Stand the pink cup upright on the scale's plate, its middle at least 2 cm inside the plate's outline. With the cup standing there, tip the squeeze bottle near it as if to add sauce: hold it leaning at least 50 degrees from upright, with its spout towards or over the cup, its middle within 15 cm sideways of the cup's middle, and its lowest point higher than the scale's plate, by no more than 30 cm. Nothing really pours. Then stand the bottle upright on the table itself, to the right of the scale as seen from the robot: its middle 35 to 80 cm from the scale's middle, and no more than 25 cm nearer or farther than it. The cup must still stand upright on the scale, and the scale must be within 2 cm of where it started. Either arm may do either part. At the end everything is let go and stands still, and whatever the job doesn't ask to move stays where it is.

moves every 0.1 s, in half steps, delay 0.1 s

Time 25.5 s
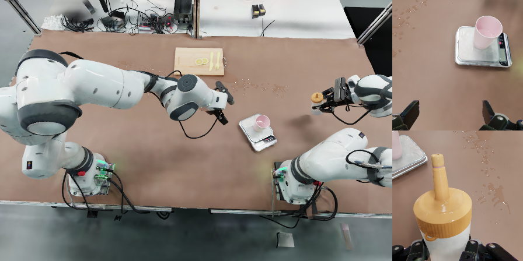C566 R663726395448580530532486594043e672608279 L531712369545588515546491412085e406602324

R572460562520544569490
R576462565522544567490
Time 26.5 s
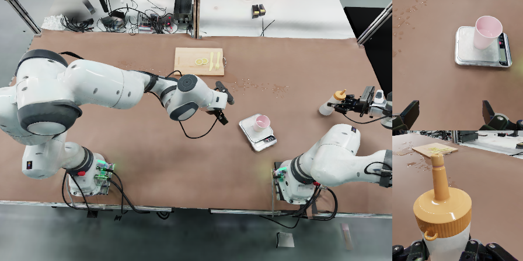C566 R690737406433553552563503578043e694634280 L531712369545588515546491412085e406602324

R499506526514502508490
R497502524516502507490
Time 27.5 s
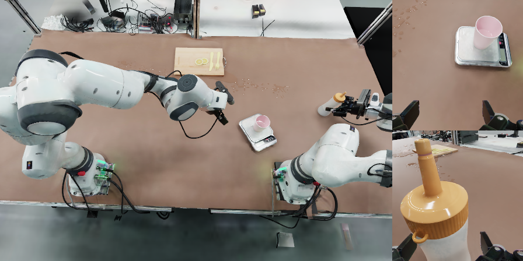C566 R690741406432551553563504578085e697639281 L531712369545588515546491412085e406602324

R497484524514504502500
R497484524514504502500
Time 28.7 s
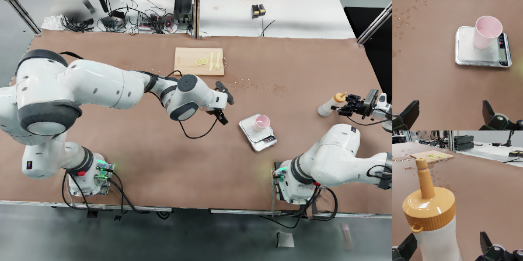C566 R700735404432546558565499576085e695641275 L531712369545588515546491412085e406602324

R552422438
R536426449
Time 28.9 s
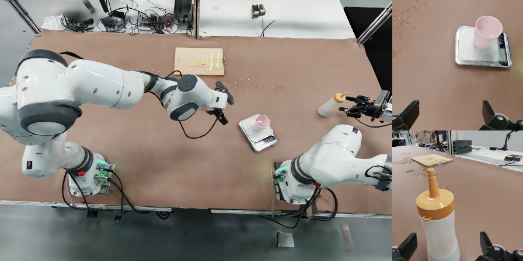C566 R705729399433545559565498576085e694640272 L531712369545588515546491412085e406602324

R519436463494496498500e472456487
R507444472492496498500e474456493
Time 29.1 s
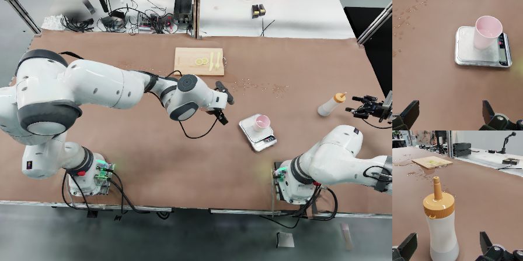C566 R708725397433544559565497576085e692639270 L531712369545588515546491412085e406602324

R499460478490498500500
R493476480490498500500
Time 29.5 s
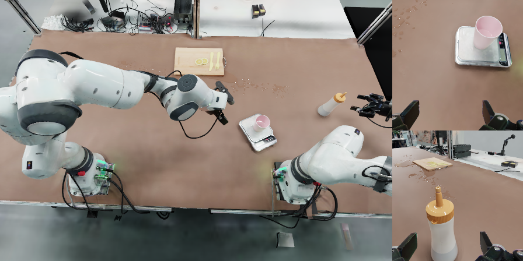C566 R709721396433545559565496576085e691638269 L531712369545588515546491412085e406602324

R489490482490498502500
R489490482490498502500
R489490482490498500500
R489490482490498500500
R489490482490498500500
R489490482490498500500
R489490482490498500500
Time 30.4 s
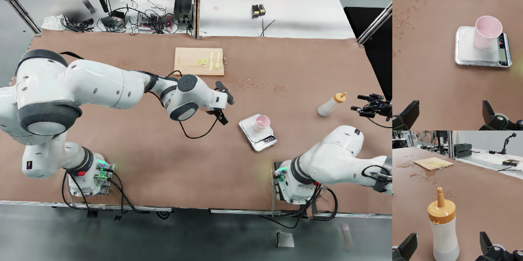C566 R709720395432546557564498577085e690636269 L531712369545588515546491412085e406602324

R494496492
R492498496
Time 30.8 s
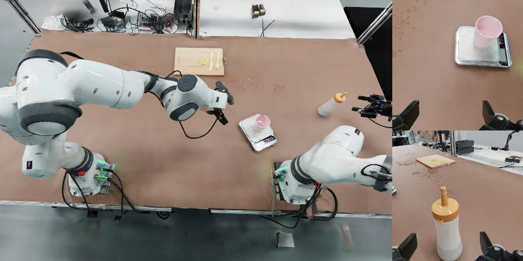C566 R709720394432548556563499577085e690635270 L531712369545588515546491412085e406602324

R492498502
R492498502
R492498502
R492498502
R492498502
R494498502
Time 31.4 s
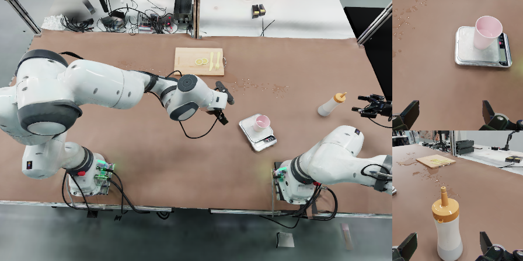C566 R709720394432548556563500577085e690635270 L531712369545588515546491412085e406602324

R496498502
hold
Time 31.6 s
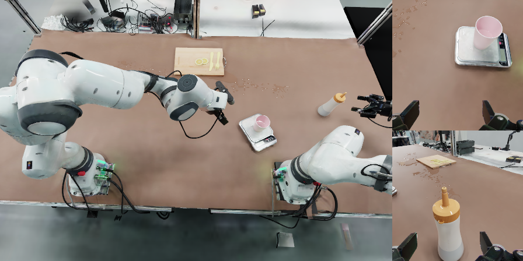C566 R708720394432548556563500578085e690635270 L531712369545588515546491412085e406602324

hold
hold
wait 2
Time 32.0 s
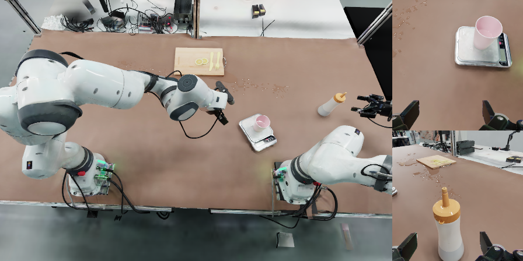C566 R708720394432547556563500577085e690635270 L531712369545588515546491412085e406602324

hold
hold
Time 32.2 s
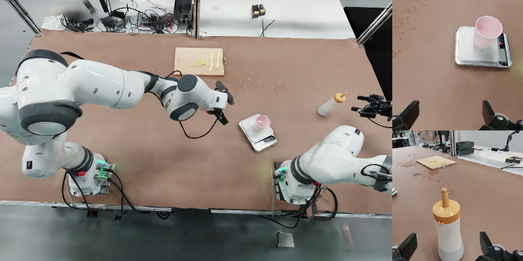C566 R708720394432547556564500577085e690635269 L531712369545588515546491412085e406602324

hold
hold
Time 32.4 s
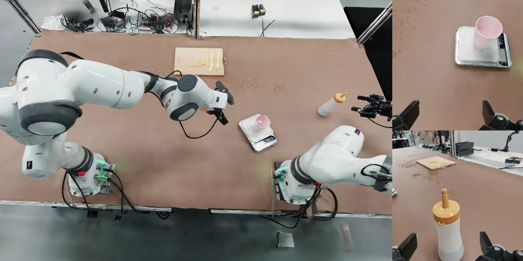C566 R708720394432546556564500577085e690635269 L531712369545588515546491412085e406602324

hold
hold
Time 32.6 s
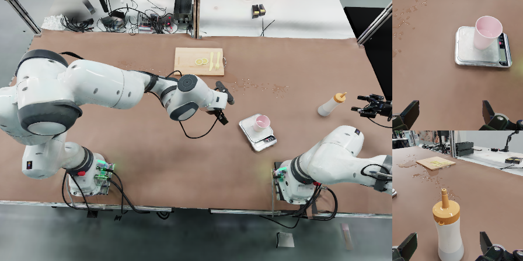C566 R708720394432546556564500577085e690635269 L531712369545588515546491412085e406602324

hold
hold
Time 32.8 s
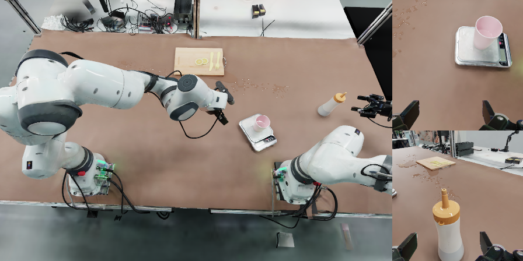C566 R708720394432546556564500577085e690635269 L531712369545588515546491412085e406602324

hold
hold
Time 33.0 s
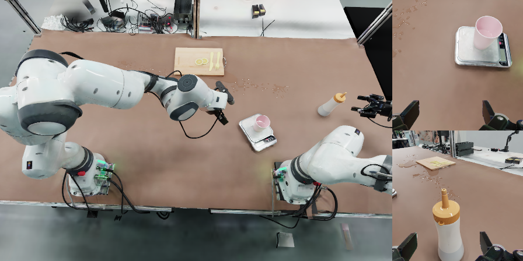C566 R708720394432547556564500577085e690635269 L531712369545588515546491412085e406602324

hold
hold
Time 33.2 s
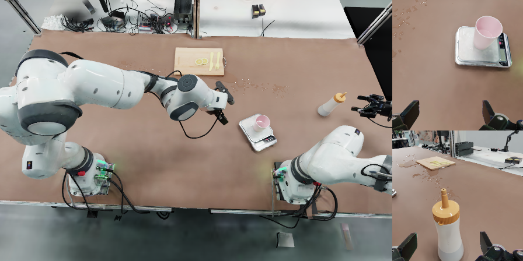C566 R708720394432547557564500577085e690635269 L531712369545588515546491412085e406602324

hold
hold
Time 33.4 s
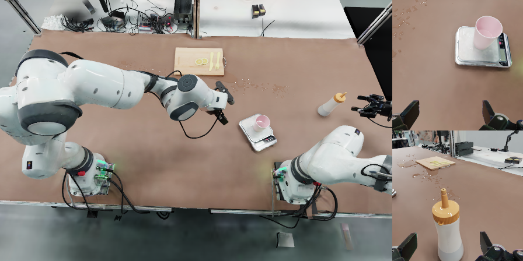C566 R708720394432547557564500577085e690635269 L531712369545588515546491412085e406602324

done
